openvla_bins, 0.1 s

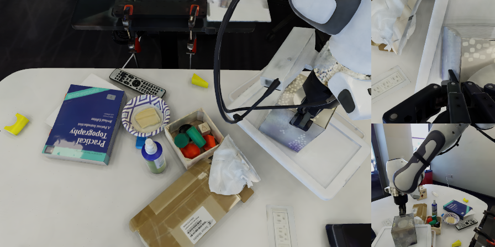R 243 -6 522, -1 44 90, 57 -73 37, 4. Camera 687, 0 -45 -89

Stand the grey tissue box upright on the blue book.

124 123 119 128 128 128 2
